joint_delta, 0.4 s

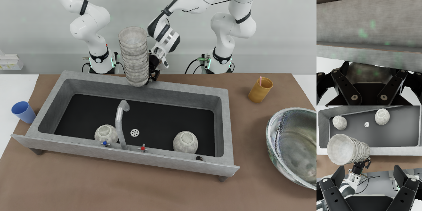R joints 52 -53 -12 -115 -14 87 52, 287 -273 524, 33 23 -92, -14 -95 -29, 87. L joints -29 13 -46 -140 135 112 27, 348 -127 135, 87 -48 -10, 48 88 -1, 85. Camera 1046 -44 895, -58 2 -81, 1 100 2

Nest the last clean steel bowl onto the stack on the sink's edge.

R502515496518511484495501 L500500500500500500500496
